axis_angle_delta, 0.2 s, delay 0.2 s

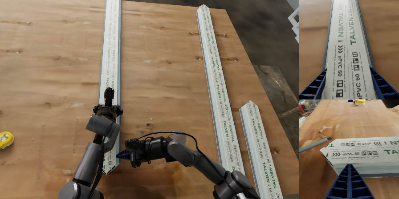R 420 180 34, 2 84 -55, 100 -3 -1, 0. L 692 224 21, 77 -5 -64, -7 -100 -1, 80. Camera 145 203 941, 53 -18 -83, -9 -98 15

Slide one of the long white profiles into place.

right position: 0.0 0.1 0.1; rotation: 0.72 -0.68 0.13 0.2
left position: 0.0 -3.2 0.7; rotation: -0.14 -0.19 -0.97 4.8; gripper: 3.7
